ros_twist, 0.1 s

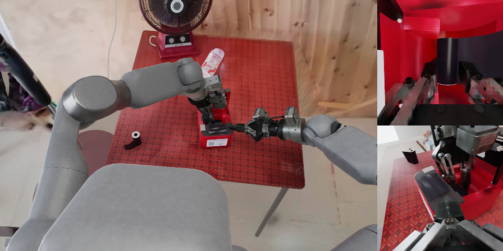R 548 -122 106, 21 86 -46, 97 -24 0, 0. L 603 -64 30, 2 -34 -94, -98 -19 5, 29. Camera -14 -44 1021, 52 6 -85, 11 -99 0

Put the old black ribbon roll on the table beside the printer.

right_twist: {linear: {x: 0.000, y: 0.000, z: 0.000}, angular: {x: 0.00, y: 0.00, z: 0.00}}
right_gripper: {position: 0.000}
left_twist: {linear: {x: 0.000, y: 0.000, z: 0.000}, angular: {x: 0.00, y: 0.00, z: 0.00}}
left_gripper: {position: 0.000}
